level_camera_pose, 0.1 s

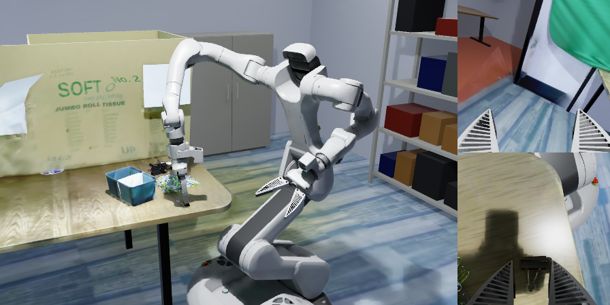R -177 782 1611, 10 99 2, 17 0 -98, 53. L 144 660 1297, -73 38 -57, -68 -30 67, 119. Base. Camera 816, 0 34 94, 100 0 0
R456696653510599502517500402053 L536665574427538443432470567119 B500500500

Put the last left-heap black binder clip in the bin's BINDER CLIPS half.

R456698653511599503518501402054
